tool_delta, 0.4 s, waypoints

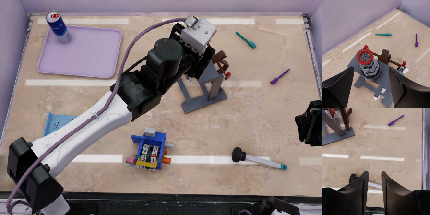R 329 620 219, -4 57 82, 100 0 5, 22. L 82 603 407, 59 23 77, 78 11 -62, 57. Camera 907, -2 93 37, 100 2 0

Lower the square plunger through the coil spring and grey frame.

R480493510506492493499 L499500500500500500499
